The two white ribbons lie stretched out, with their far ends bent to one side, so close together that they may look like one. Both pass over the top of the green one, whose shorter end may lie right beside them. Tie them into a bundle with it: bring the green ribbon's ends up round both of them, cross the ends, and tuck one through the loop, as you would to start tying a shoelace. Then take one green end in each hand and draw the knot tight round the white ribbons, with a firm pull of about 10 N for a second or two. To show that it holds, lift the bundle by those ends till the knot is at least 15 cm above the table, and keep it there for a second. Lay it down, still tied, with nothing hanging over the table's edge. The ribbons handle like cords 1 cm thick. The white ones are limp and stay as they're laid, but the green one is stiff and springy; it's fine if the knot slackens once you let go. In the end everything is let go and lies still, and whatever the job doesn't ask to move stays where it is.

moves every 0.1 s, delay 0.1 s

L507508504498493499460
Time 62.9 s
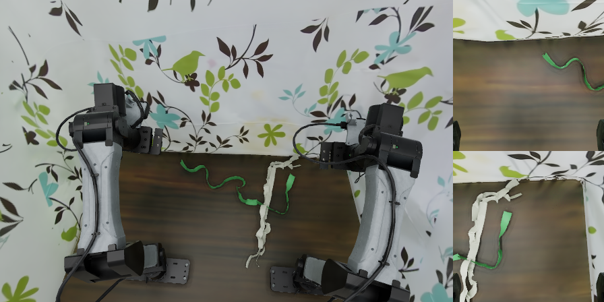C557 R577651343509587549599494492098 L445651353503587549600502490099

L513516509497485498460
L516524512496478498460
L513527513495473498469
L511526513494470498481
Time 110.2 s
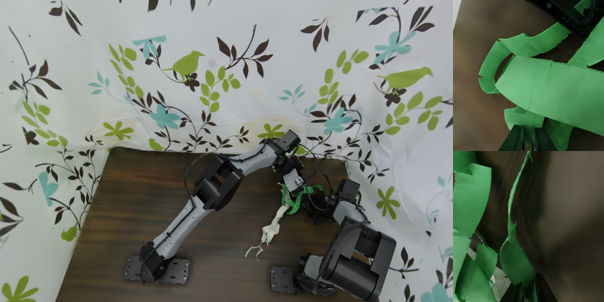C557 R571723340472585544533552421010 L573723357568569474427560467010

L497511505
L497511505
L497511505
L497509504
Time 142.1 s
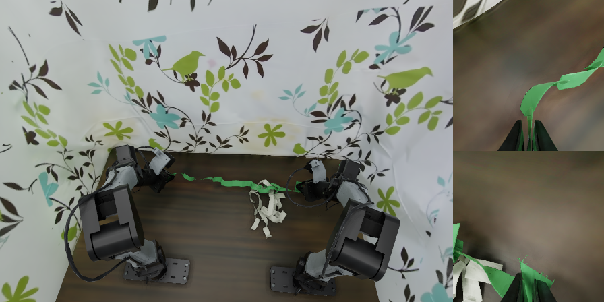C557 R565715352457575550589526537009 L454713357553573543571490430010

R496520492495501500491 L501526493493498501491
R496520491495501500491 L502526492493498501491
R495520491495501500491 L502526491493498501491
R495520492495501500491 L502526490493498501491
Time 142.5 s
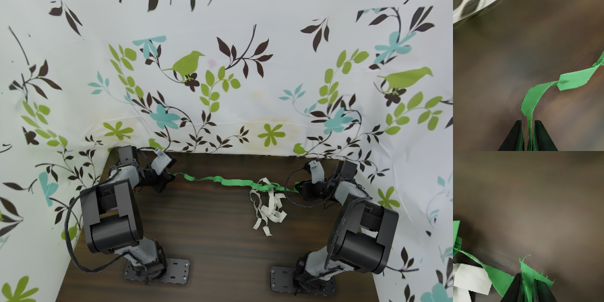C557 R565718353457575550589526536009 L454716358553573543571490431010

R495519491495501500491 L503525490493498500491
R495517490494501501491 L503522489493499500491
R495514489495501501491 L503519489493499500491
R495512489495501501491 L502517489493499501491
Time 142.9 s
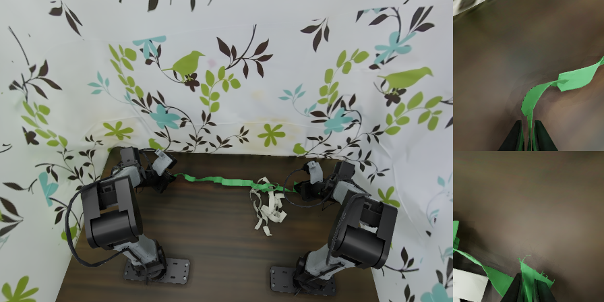C557 R565720354458575550590526536009 L454719359552574543572489431010

R495510489496500500491 L502516489494499501491
R495510489495500500491 L502516489494499501491
R495510489495500501491 L502516489494499500491
R496508491496500501491 L502513491495499500491
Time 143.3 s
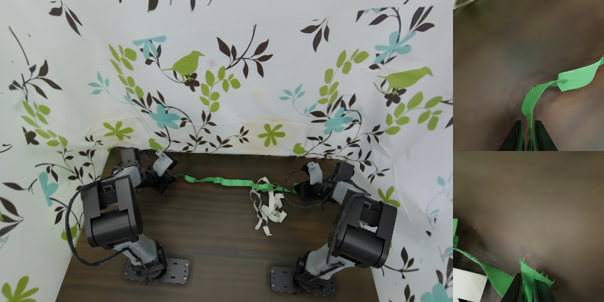C557 R564721353458576549590526535009 L454720358552575542572488431010

R497506493 L502508494497499500491
R497503496 L501503497
R498502497 L501501498
R498502497
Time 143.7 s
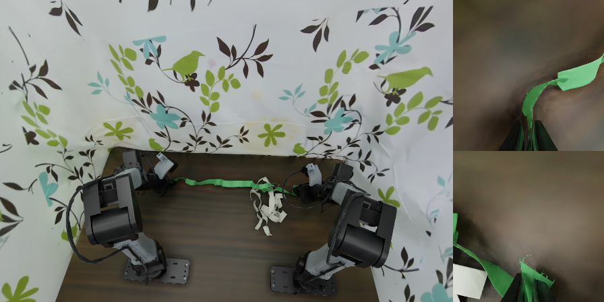C557 R564722352458577548590527535009 L454723356551576540573486433010

R499502497
R499502497
R498502498
R498502498
R499501498
R499501498
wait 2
R500500499500500500525 L499499500500501500525
R500499499500500500525 L499498500500501500525
R503491497501500500518 L496490498500501500518
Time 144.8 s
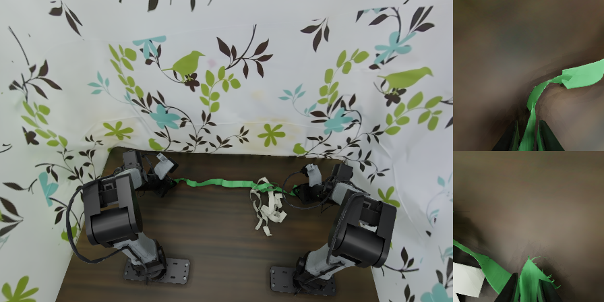C557 R564724351459578547590528534024 L454723356550577539573486433025

R507477500504500501500 L494481495
R511463498505499500500 L490466496503501499500
R515451503508498499500 L487452501507502500500
R518434511513497497500 L486441502509503501500
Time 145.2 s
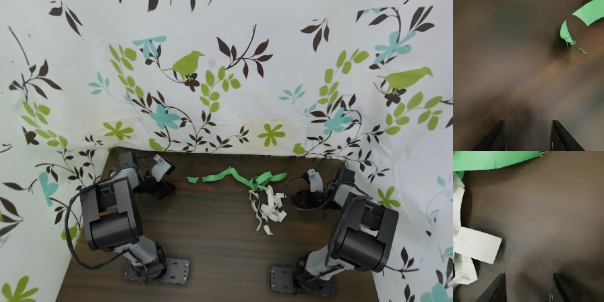C557 R564723343456581538589535528033 L452720351550579535574482436034

R520425515516497496500 L487436501509504500500
R518419514516497496500 L489431501509504500500
R516416513516497496500 L491427503509504500500
R511436516516496497500 L495446506510504499500
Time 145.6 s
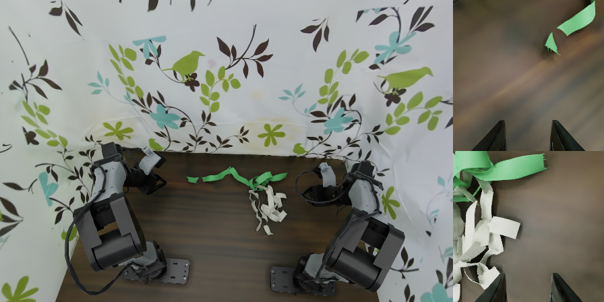C557 R569705340457582538590534527033 L446702348549580535575482436034

R507457517516497497500 L499467508510504499500
R501473514513497499500 L503484504506503498500
R500476512511497500500 L505487503505503497500
R500476512511498500500 L505487503505502497500
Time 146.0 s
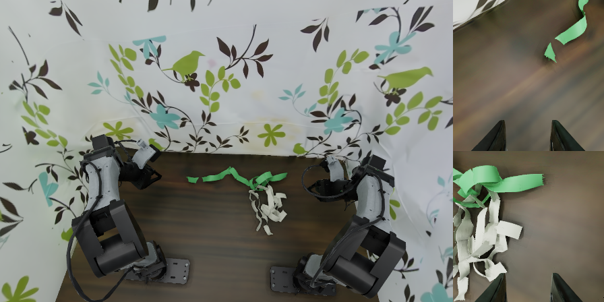C557 R571698341459582541590531530033 L444695350548579538574487434034

R500476513512498500500 L505487503505502497500
R500479511510499500500 L503488503504502498500
R499485508507499500500 L502490503503501498500
R500492505504499500500 L501495502
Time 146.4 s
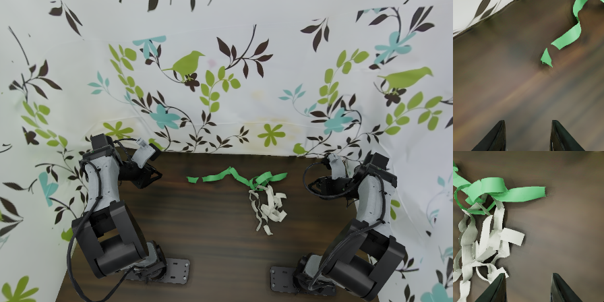C557 R571693343458579545590529533033 L445693350550577539573487433034

R500497502
hold
hold
hold
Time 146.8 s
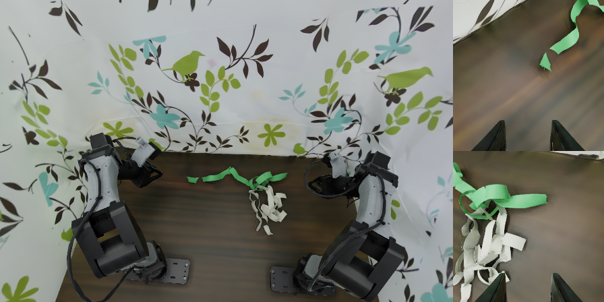C557 R571692344458577547590528534033 L446692350551576540572487432034

hold
hold
hold
hold
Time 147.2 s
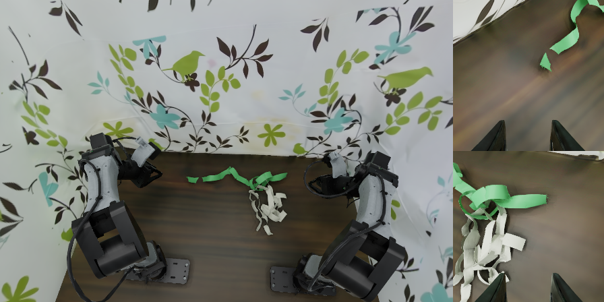C557 R571692344458577547590528534033 L446692350551576540572487432034

hold
hold
hold
hold
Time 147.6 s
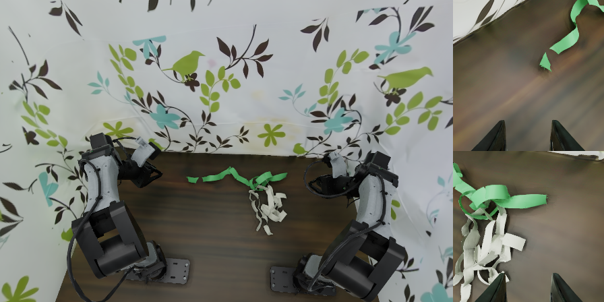C557 R571692344458577547590528534033 L446692350551576540572487432034

hold
hold
hold
hold
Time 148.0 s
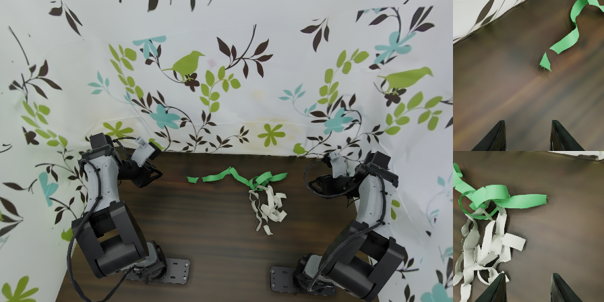C557 R571692344458577547590528534033 L446692350551576540572487432034

done
